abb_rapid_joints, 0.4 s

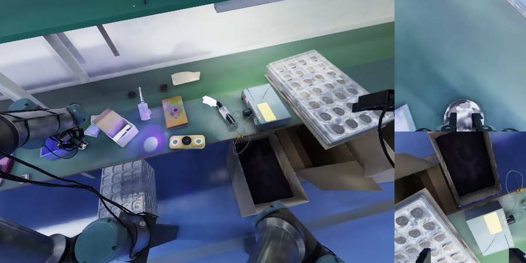R joints 44 -126 111 -95 -69 -41, 376 -370 404, 47 3 -88, 2 100 5, 88. L joints 125 -69 113 -134 -90 -27, 358 718 24, 0 0 -100, -88 47 0, 20. Camera 77 -6 749, 49 14 -86, 14 -99 -8
T_ROB_R: MoveAbsJ [43.8,-125.5,111.4,-94.6,-69.2,-40.9], vmax, fine, tool0;
T_ROB_R: g_MoveTo 87.6;
T_ROB_L: MoveAbsJ [125.3,-69.1,113.2,-133.7,-90.3,-26.9], vmax, fine, tool0;
T_ROB_L: g_MoveTo 20.1;

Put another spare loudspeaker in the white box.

T_ROB_L: MoveAbsJ [117.1,-79.3,112.6,-121.8,-87.7,-35.2], vmax, fine, tool0;
T_ROB_L: g_MoveTo 0.0;
